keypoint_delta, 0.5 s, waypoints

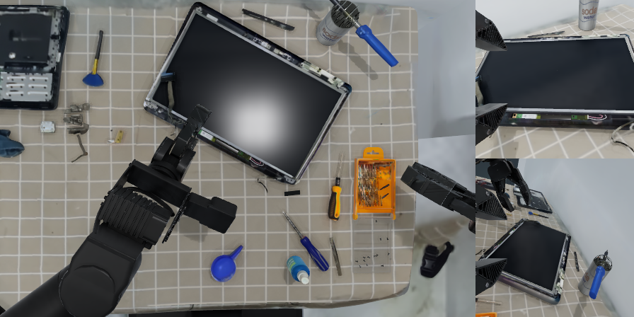R 327 652 -17, -72 47 51, 59 80 10, 51. L -29 748 68, 31 76 58, -36 65 -67, 70. Camera 870, 6 100 1, 100 -6 0

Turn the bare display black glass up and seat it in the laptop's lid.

R500500500503503501497496500 L494487501497503494501499501
